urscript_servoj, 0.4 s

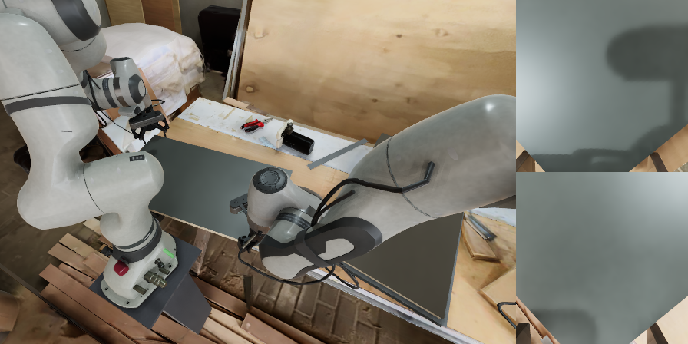R joints 58 27 14 -126 -17 156 30, 168 127 29, 5 7 -100, 82 -58 0, 86. L joints 51 23 -10 -129 5 147 161, 398 751 30, -6 -7 -100, -82 58 1, 85. Camera -123 -5 744, 59 28 -76, 43 -90 0
servoj([1.0080, 0.4708, 0.2427, -2.1976, -0.2924, 2.7213, 0.5157]) # right
rq_move(6) # right
servoj([0.8897, 0.4025, -0.1786, -2.2499, 0.0844, 2.5629, 2.8171]) # left
rq_move(10) # left

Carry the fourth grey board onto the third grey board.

servoj([1.0025, 0.5062, 0.2433, -2.1378, -0.2910, 2.6952, 0.4793]) # right
rq_move(34) # right
servoj([1.0143, 0.3899, -0.2968, -2.2974, 0.1648, 2.5933, 2.7481]) # left
rq_move(34) # left
